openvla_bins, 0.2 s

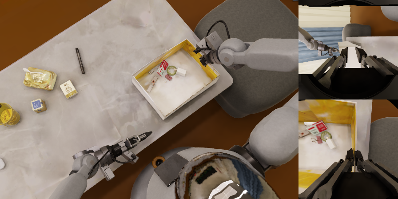R 232 -184 1294, -19 -6 98, 78 -62 11, 5. L -1 144 1206, 84 -38 40, -26 37 89, 26. Camera 1300, 0 -25 -97

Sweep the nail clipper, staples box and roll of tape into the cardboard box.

128 128 128 129 128 127 88 128 128 128 128 128 128 68
